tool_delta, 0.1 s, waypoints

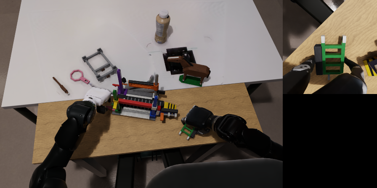R 199 836 263, 2 100 -2, -81 2 59, 54, tips -1 81 174, -2 150 179, -14 100 120, -32 100 120, -50 102 118. L -138 818 355, 18 98 -3, 16 0 99, 27, tips -1 99 164, -5 144 174, 7 102 116, 26 106 115, 44 111 111. Camera 872, 0 90 45, 100 0 0

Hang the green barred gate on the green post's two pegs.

R501499499500500500456r500500500 L500500500501500500505t500501499i500499500
